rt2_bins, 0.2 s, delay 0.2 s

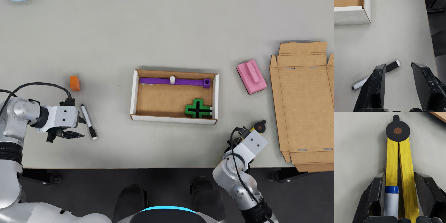R 245 -202 16, 56 -42 -72, -66 -75 -7, 33. L 257 227 100, -2 -61 -79, -100 4 -1, 30. Camera 60 6 938, 28 1 -96, 3 -100 0

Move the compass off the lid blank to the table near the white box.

0 128 129 128 127 129 128 23 128 128 128 128 128 128 164
